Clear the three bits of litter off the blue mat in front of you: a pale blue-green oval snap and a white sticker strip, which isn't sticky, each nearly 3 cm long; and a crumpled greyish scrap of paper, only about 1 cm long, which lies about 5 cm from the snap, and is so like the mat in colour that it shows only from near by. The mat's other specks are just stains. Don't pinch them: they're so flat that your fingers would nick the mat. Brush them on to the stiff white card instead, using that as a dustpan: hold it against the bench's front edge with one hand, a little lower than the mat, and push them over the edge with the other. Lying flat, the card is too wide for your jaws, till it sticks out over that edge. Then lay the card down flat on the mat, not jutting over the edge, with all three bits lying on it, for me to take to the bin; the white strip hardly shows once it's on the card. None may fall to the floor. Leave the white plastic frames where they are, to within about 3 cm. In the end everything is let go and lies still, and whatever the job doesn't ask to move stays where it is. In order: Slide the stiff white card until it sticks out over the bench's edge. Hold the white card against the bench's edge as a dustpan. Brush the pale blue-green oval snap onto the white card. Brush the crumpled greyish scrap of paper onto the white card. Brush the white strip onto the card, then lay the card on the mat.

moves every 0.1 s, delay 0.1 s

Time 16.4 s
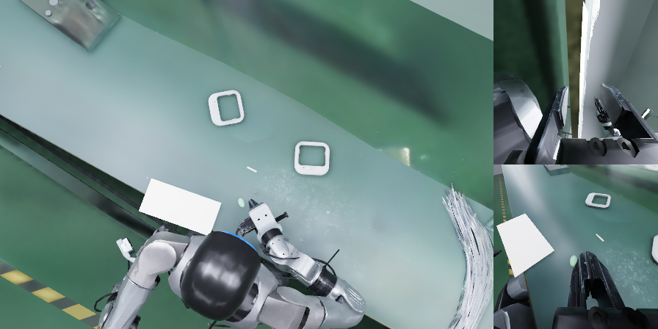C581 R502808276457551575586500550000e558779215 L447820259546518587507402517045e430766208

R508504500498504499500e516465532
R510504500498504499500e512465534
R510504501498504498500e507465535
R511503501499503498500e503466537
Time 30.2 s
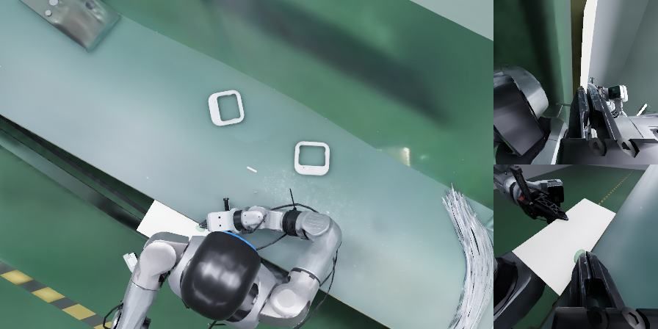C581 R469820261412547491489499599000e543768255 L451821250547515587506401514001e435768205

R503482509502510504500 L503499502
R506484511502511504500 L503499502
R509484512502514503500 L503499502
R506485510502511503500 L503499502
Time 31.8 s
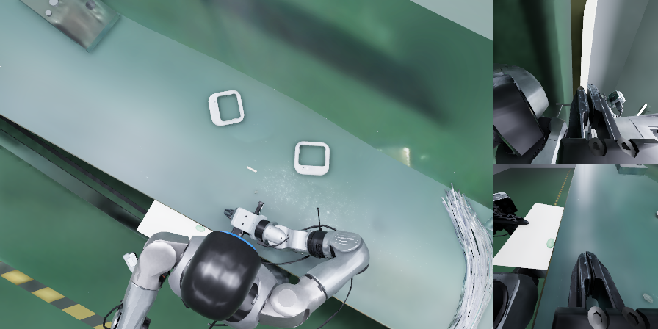C581 R486815270422548539544497590000e557763245 L451821250547515587506401514001e435768205

R508490510502511504500 L503499502
R509489511503512504500 L503499502
R511488513503514503500 L503499502
R509488512503511503500 L503499502
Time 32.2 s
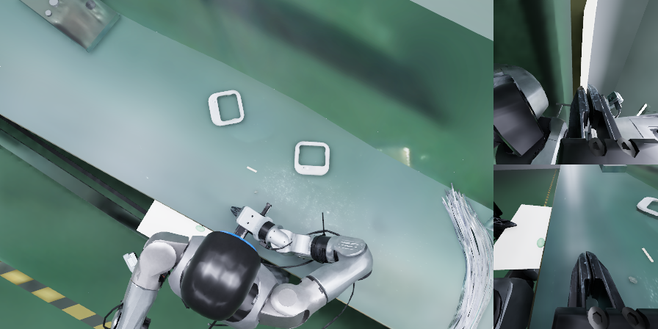C581 R491815272428548550555497583000e558763242 L451821250547515587506401514001e435768205

R509489511503511503500 L503499502
R511490512503513503500 L503499502
R512490513503514504500 L503499502
R509489513503512504500 L503499502
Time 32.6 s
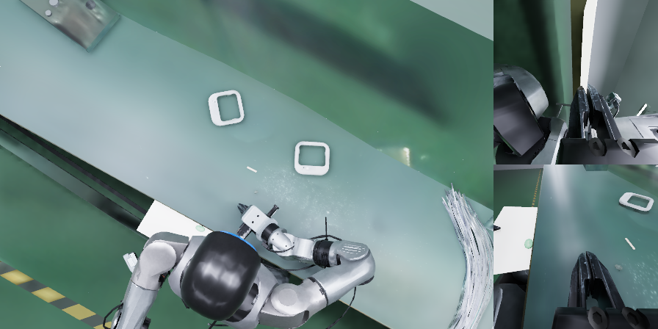C581 R495816274436548559566496575000e560764240 L451821250547515587506401514001e435768205

R510489513503512504500 L503499502
R511489514503513503500 L503499502
R513490514503514503500 L503499502
R510489513503512503500 L503499502
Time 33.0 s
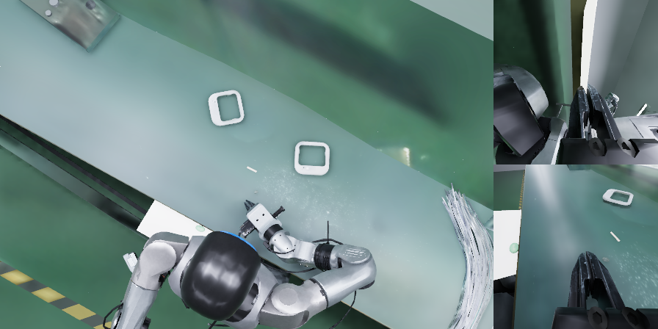C581 R500816277445548568576496565000e560765238 L451821250547515587506401514001e435768205

R511490513504512503500 L503499502
R512491513504513504500 L503499502
R513492513504514504500 L503499502
R513491514504512503500 L503499502
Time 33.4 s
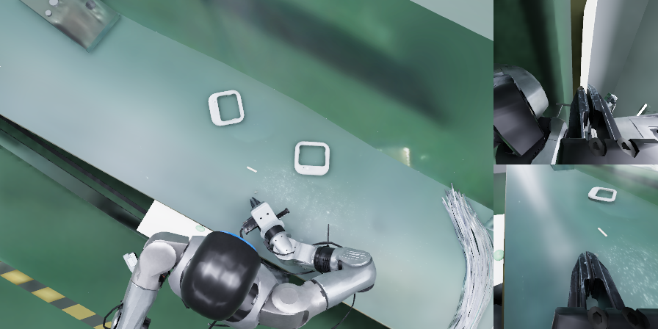C581 R504816279454548575584497554000e561766236 L451821250547515587506401514001e435768205

R512492514504511502500 L503499502
R511493513503511502500 L503499502
R511494512503511502500 L503499502
R508493512504510503500 L503499502
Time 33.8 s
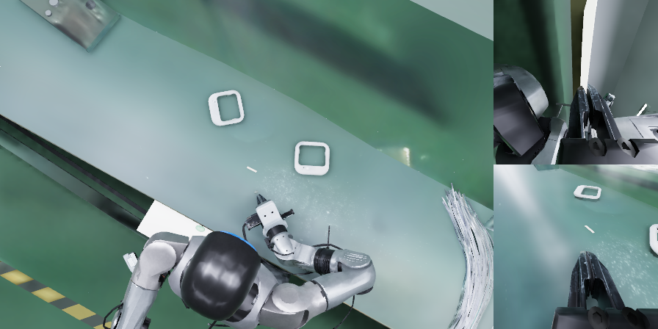C581 R508817281464548580590496543000e561767235 L451821250547515587506401514001e435768205

R508493511504509503500 L503499502
R507492511504508503500 L503499502
R506493511504506502500 L503499502
R505494510503504502500 L503499502
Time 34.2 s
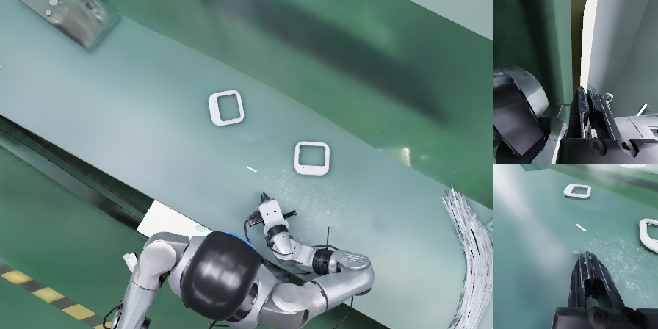C581 R511818282471548583593495536000e560769234 L451821250547515587506401514001e435768205

R503494509503503503500 L503499502
R503494508503503503500 L503499502
R503494508504503503500 L503499502
R502494509504502503500 L503499502
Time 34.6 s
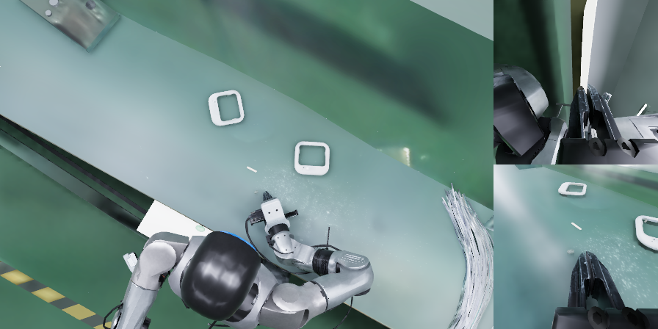C581 R513820283474548584594495533000e560770234 L451821250547515587506401514001e435768205

R502494509504502503500 L503499502
R502494509504502503500 L503499502
R502494508504502502500 L503499502
R502494509504502502500 L503499502
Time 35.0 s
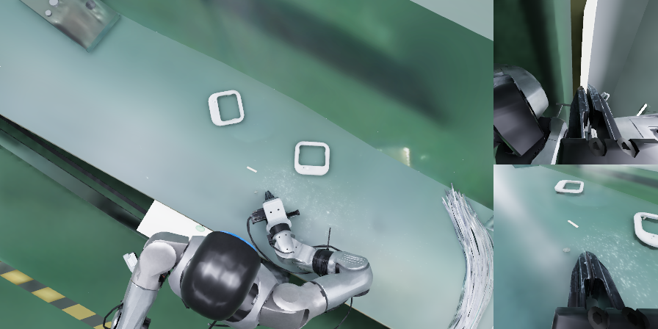C581 R514821283475548584595495531000e560770233 L451821250547515587506401514001e435768205

R501494509504502503500 L503499502
R501494508504502503500 L503499502
R501494507503502502500 L503499502
R501493506503501502500 L503499502
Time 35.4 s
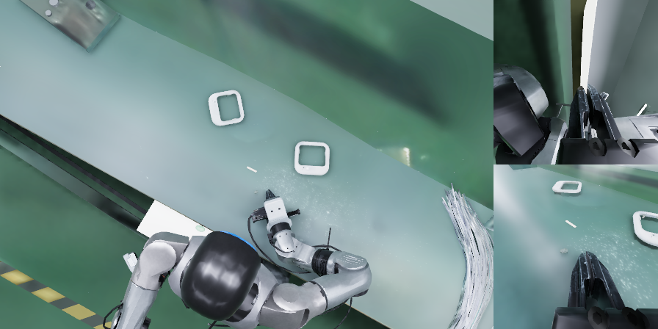C581 R515822284475547585595496530000e559771233 L451821250547515587506401514001e435768205

R501493506503501501500 L503499502
R501493506503501501500 L503499502
R501493506503501501500 L503499502
R501493505503501501500 L503499502
R500494505 L503499502
R500494504 L503499502
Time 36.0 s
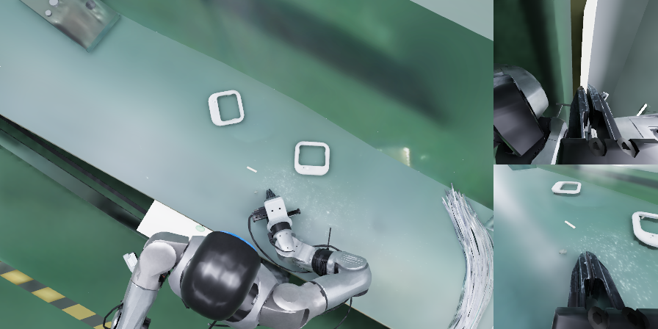C581 R515822285476546585595496530000e559771233 L451821250547515587506401514001e435768205

R500495503 L503499502
R499497502 L503499502
R500498501 L503499502
L503499502
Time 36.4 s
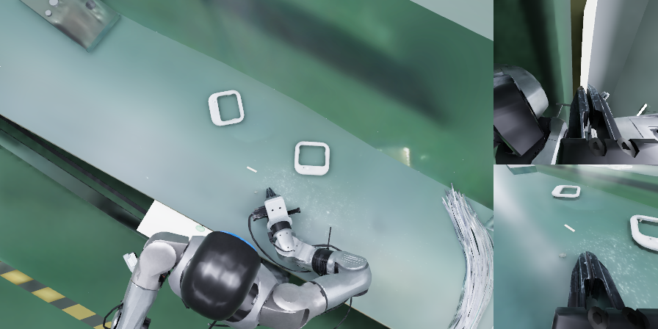C581 R515821285476545586596496529000e559771233 L451821250547515587506401514001e435768205

L503499502
L503499502
L503499502
R500503500 L503499502
R501507501 L503499502
R502510501 L503500502
R501512500 L503499502
R495508500 L503499502
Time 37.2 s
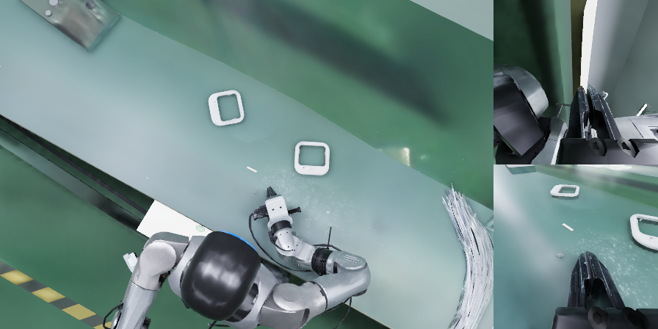C581 R515822286476544587596496529000e559772233 L451821250547515587506401514001e435768205

R489508499 L503499502
R485507497 L503499502
R485507496497500499500 L503499502
R484507496497499499500 L503499502
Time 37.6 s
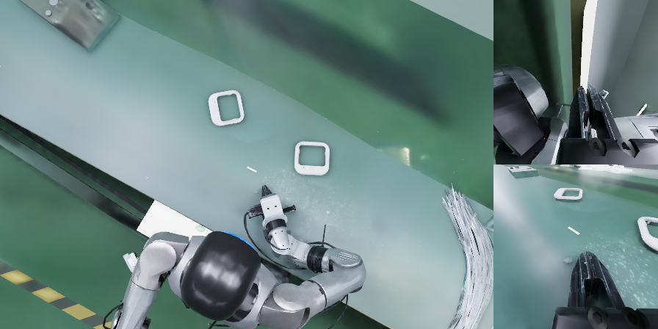C581 R511822287476542587596496528000e557774235 L451821250547515587506401514001e435768205

R487507495497499499500 L503499502
R487507496497497499500 L503499502
R486507495497496499500 L503499502
R484507495497495499500 L503499502
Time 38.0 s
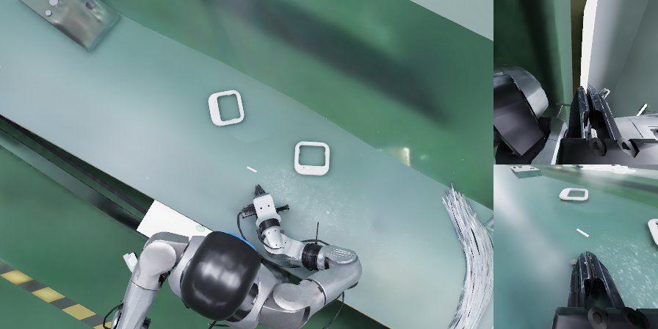C581 R507822288474542587595496530000e555776237 L451821250547515587506401514001e435768205

R484507496497494499500 L503499502
R484507496497494499500 L503500502
R483507496497493499500 L503499502
R489507496498495498500 L503499502
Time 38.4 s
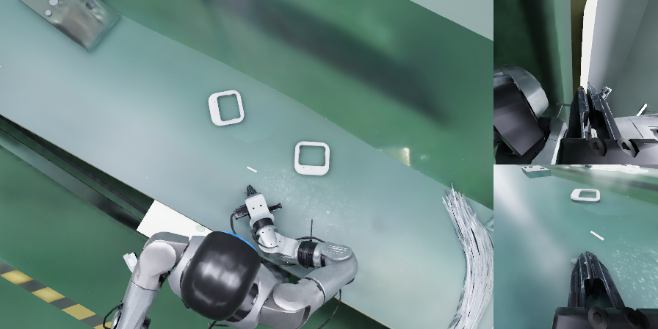C581 R501822287468542585593497536000e553777239 L451821250547515587506401514001e435768205

R489507496498495498500 L503499502
R487507495498495498500 L503499502
R483507495497494498500 L503499502
R488507495497495498500 L503500502
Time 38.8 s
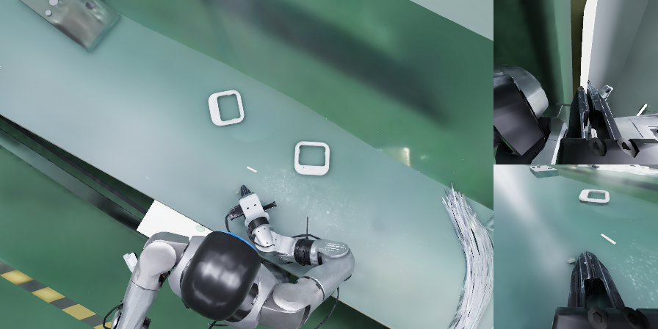C581 R496822287464542583591497541000e551778241 L451821250547515587506401514001e435768205

R489507495497495498500 L503500502
R487507495498494499500 L503499502
R483507494498493498500 L503499502
R489507495498495498500 L503499502
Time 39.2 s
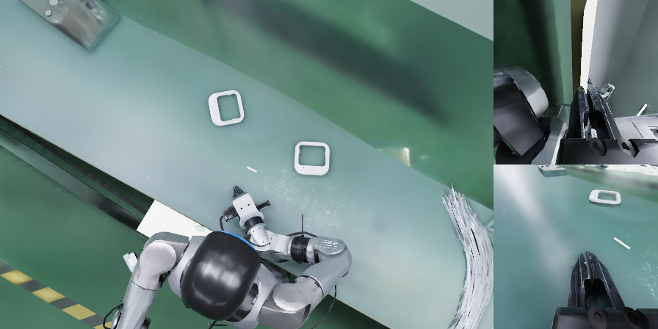C581 R492822287459542581588497547000e549778242 L451821250547515587506401514001e435768205

R489507494498495498500 L503499502
R487507494498494498500 L503499502
R483507493498492498500 L503499502
R488507493497494498500 L503499502
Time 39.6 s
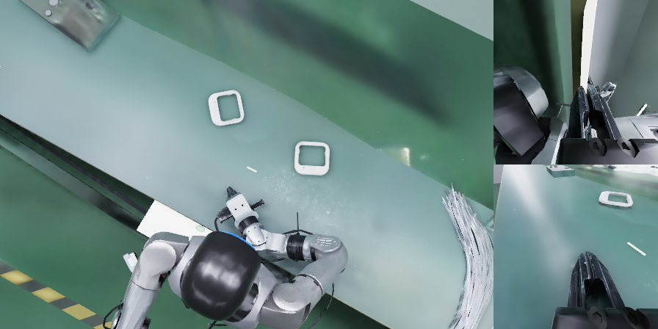C581 R487822286454542578585496552000e547779244 L451821250547515587506401514001e435768205

R489507493497493498500 L503499502
R487507493497492498500 L503499502
R484507491498490498500 L503499502
R489507493498493499500 L503499502
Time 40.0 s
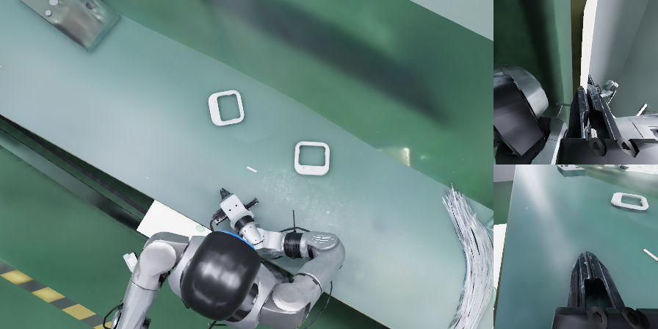C581 R482822285448542574581496559000e546778246 L451821250547515587506401514001e435768205

R489507492498493498500 L503499501
R486507491498491498500 L503499502
R483507490498488498500 L503499502
R489508492498492498500 L503499502
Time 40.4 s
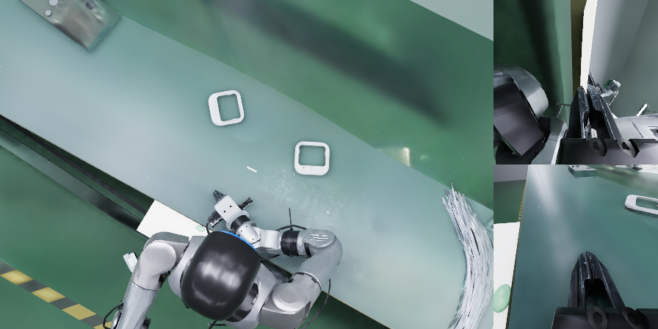C581 R478822283441542569575496566000e544778247 L451821250547515587506401514001e435768205

R489507491498491498500 L503499502
R487507489498488498500 L503499502
R484508488498485498500 L503499502
R489508490498489498500 L503499502
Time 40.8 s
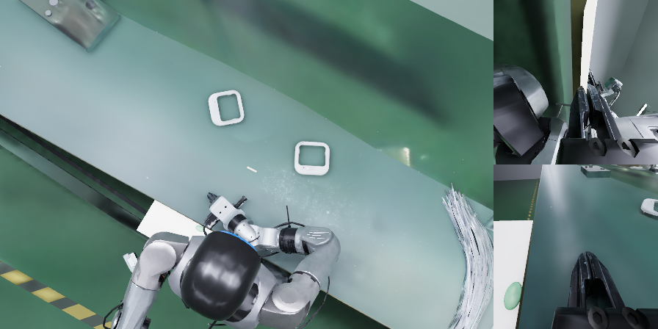C581 R473822282434542562567496574000e543777249 L451821250547515587506401514001e435768205

R489507489498488498500 L503499502
R489507487498486497500 L503499502
R488507487498485497500 L503499502
R487507485498483498500 L503499502
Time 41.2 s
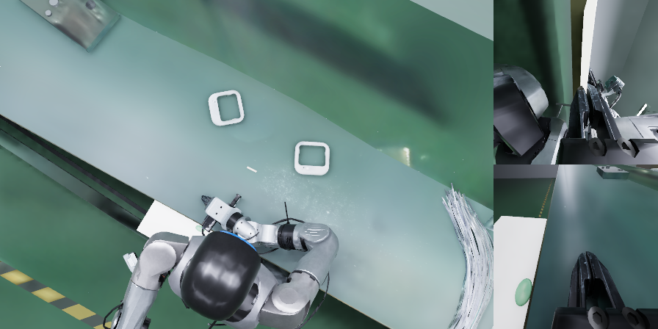C581 R469822280426542552556496583000e542776251 L451821250547515587506401514001e435768205

R486508484497481498500 L503499502
R489508486498485498500 L503499502
R490507485498484498500 L503499502
R491507485498482498500 L503499502
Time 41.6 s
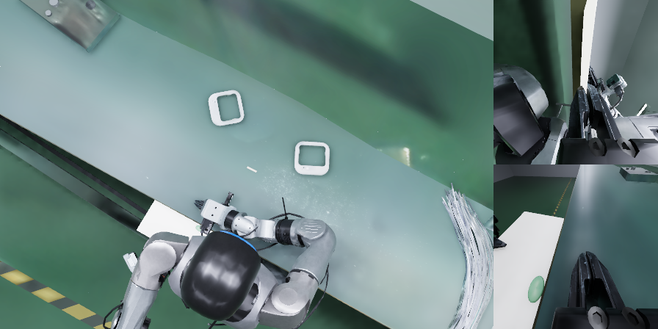C581 R465822276417542538540496592000e540775253 L451821250547515587506401514001e435768205

R490507482498477497500 L503499502
R490507481498477498500 L503499502
R492507481498481498500 L503499502
R494507481498485498500 L503499502
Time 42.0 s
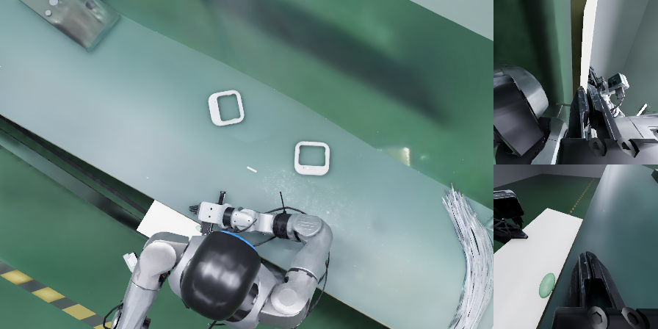C581 R461822272411542517517496598000e538773255 L451821250547515587506401514001e435768205

R495506482499488497500 L503499502
R495506480499491497500 L503499502
R494505479498494497500 L503499502
R494505477497496498500 L503499502
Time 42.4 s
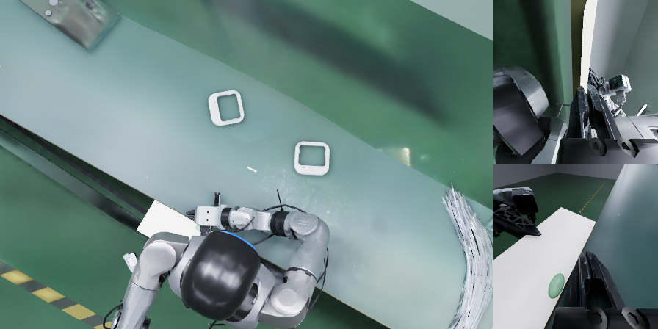C581 R459822268410542507506495600000e536773256 L451821250547515587506401514001e435768205

R494505477497496498500 L503500502
R496504485498498498500 L503499502
R499504493 L503499502
R502499500 L503499502
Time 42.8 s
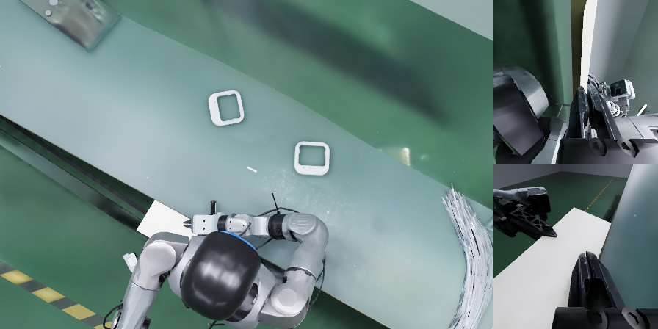C581 R457822262410544502501497600000e535773256 L451821250547515587506401514001e435768205

R504494504 L503499502
R506489507 L503499502
R503489507 L503499502
R505490507499503501500 L503499502
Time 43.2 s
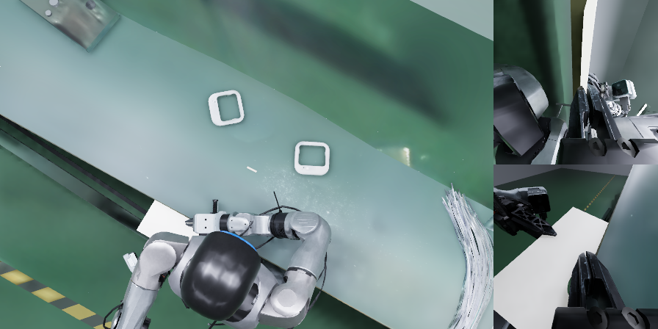C581 R459820263411545503501496600000e537771257 L451821250547515587506401514001e435768205

R507491509499505501500 L503499502
R510491510499507501500 L503499502
R509490511499508501500 L503499502
R509490511499508501500 L503499502
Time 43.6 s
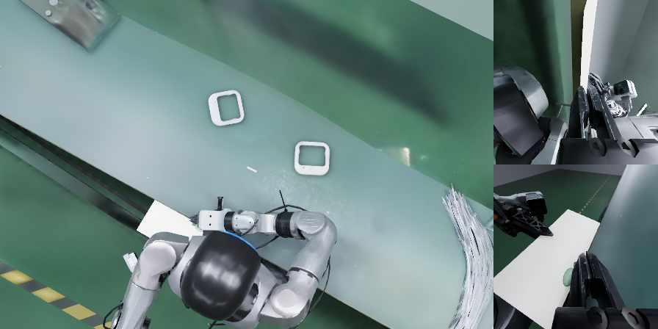C581 R463818265411545506505496600000e540768257 L451821250547515587506401514001e435768205

R509490511499508501500 L503499502
R508492509499506501500 L503499502
R509494510499506501500 L503499501
R510495511499506501500 L503499502
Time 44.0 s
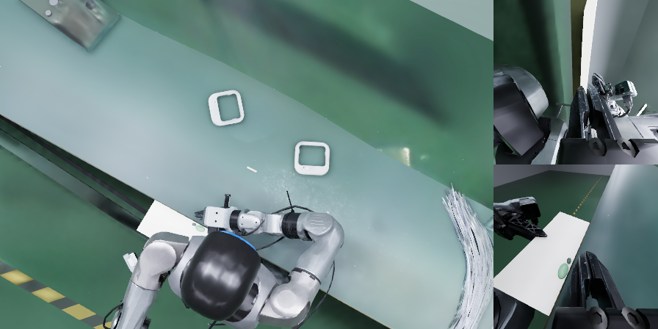C581 R466815268411545513513496599000e543766256 L451821250547515587506401514001e435768205

R511495513499508501500 L503499502
R511495513499508501500 L503499502
R511495513500507501500 L503499502
R512495513500507501500 L503499502
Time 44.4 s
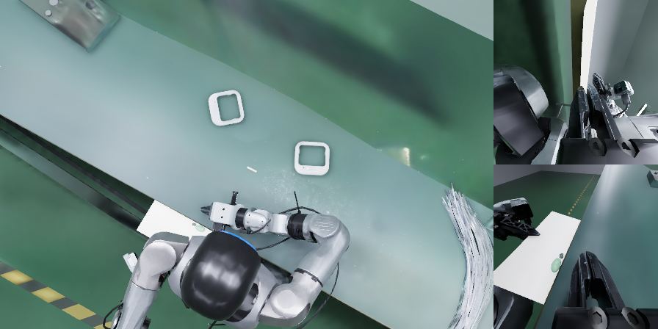C581 R471814272413545520520497598000e546765254 L451821250547515587506401514001e435768205

R511495513500507501500 L503499502
R511496513499507501500 L503499502
R511497513500507501500 L503499502
R512497514500507501500 L503499502
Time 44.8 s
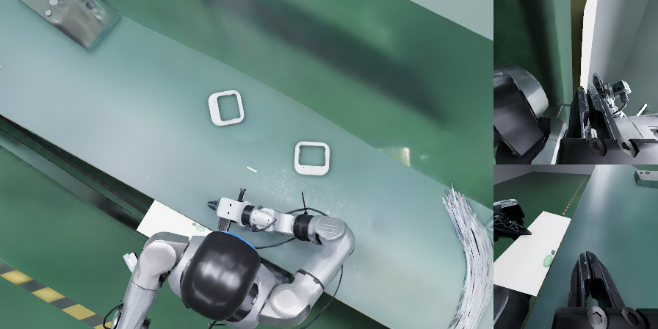C581 R475814275414544526527496596000e549764253 L451821250547515587506401514001e435768205

R513497514500507501500 L503499502
R513498514499508501500 L503499502
R514498515499508501500 L503499502
R513499514499508501500 L503499502
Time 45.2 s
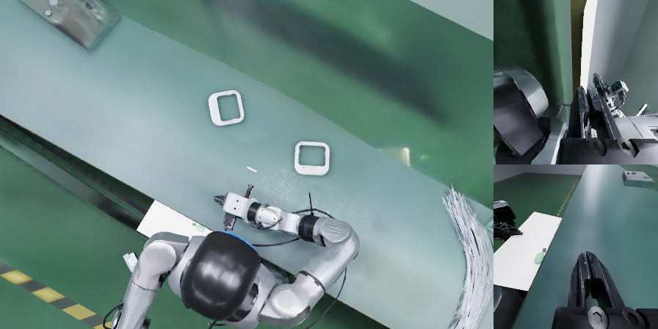C581 R479813279416544532534496594000e551763251 L451821250547515587506401514001e435768205

R514499514500508501500 L503500501
R513500514500508501500 L503499502
R514500515500508501500 L503499502
R514500515499508501500 L503499502
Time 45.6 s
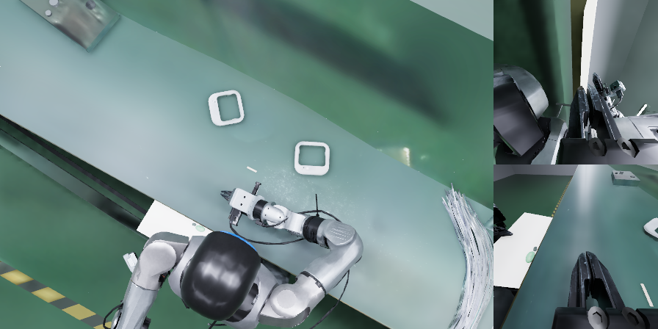C581 R484813282418543538541496591000e553762250 L451821250547515587506401514001e435768205

R515500515499508501500 L503500501
R515500515499508501500 L503499502
R514500514500508501500 L503499502
R515500514500508501500 L503499502
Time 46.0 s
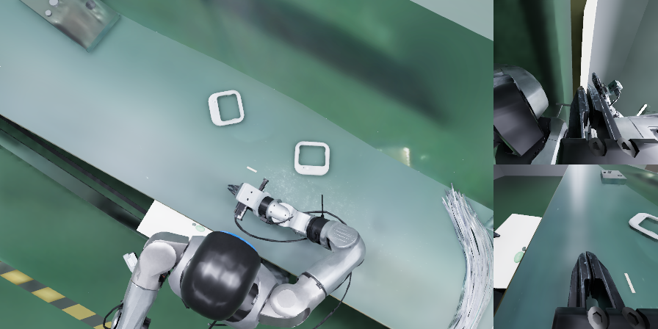C581 R488813286422543544548496588000e554762248 L451821250547515587506401514001e435768205

R515501514500508501500 L503499502
R516501515500508500500 L503499502
R516501515500508500500 L503499502
R516501515499508501500 L503499502
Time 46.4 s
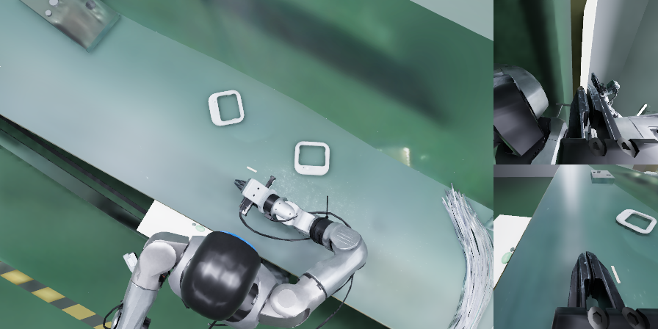C581 R493813290425543550554496584000e555762247 L451821250547515587506401514001e435768205

R516501516499508501500 L503499501
R515501515500508501500 L503499502
R516502515500508501500 L503499502
R516503514500508501500 L503499502
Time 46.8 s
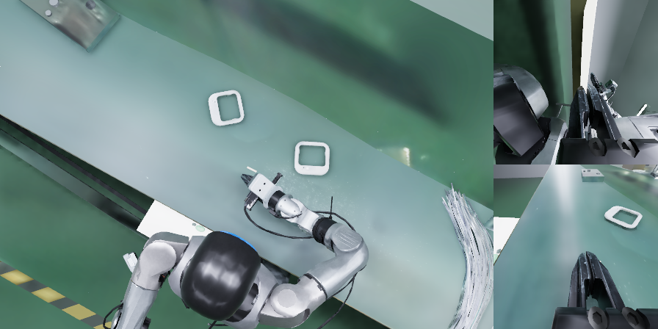C581 R497814294429543555560497580000e556762246 L451821250547515587506401514001e435768205

R517503515500508500500 L503499501
R516502514500508500500 L503499501
R515502514500508501500 L503499502
R514502513500507501500 L503499502
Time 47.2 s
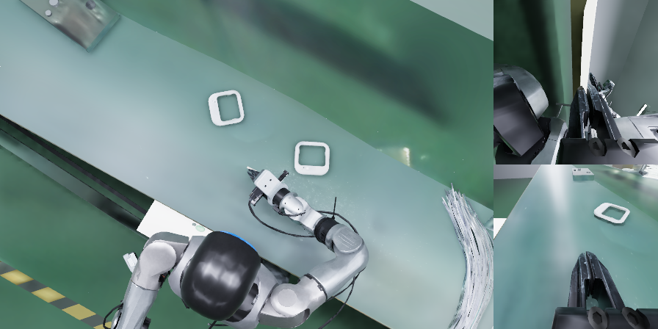C581 R501815297433543560565497576000e556763245 L451821250547515587506401514001e435768205

R513502512500507501500 L503499502
R511502511500506501500 L503499501
R510502510500505501500 L503499502
R509502509500504500500 L503499502
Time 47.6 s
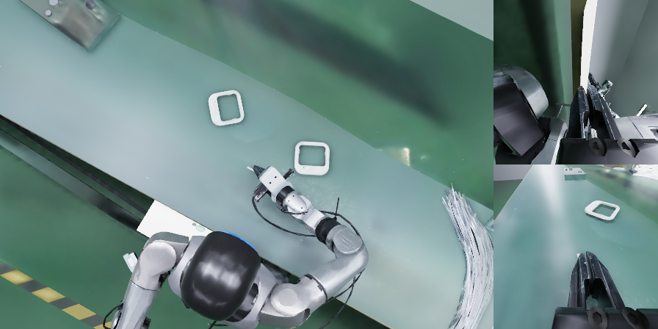C581 R505816300436543564570497572000e556764245 L451821250547515587506401514001e435768205

R507503508500503500500 L503499502
R506504507 L503499502
R505504506 L503499502
R506503506 L503499502
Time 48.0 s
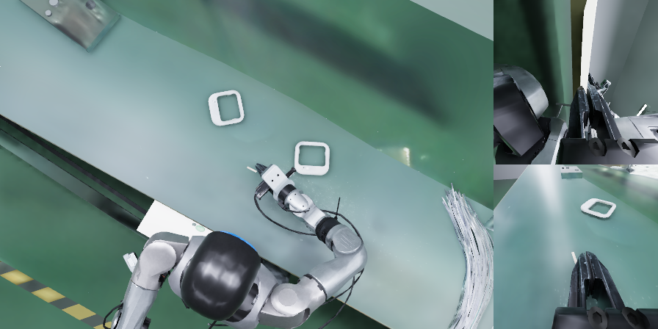C581 R507817301437543565571496571000e556765245 L451821250547515587506401514001e435768205

R506503506 L503500501
R506503507500503501500 L503499502
R506503507500503501500 L503499502
R506502507 L503499502
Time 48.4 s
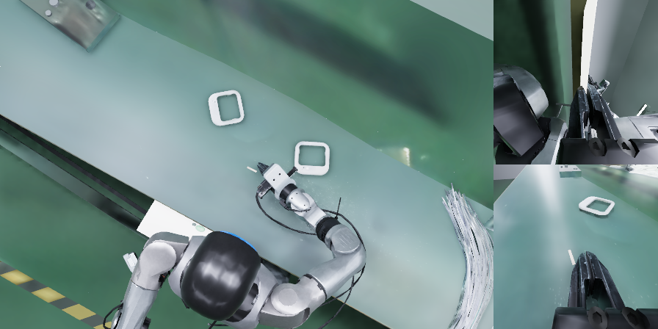C581 R508819302438543565571497570000e555766245 L451821250547515587506401514001e435768205

R506502506 L503499502
R505503506 L503499502
R505503506 L503499502
R506503507 L503499502
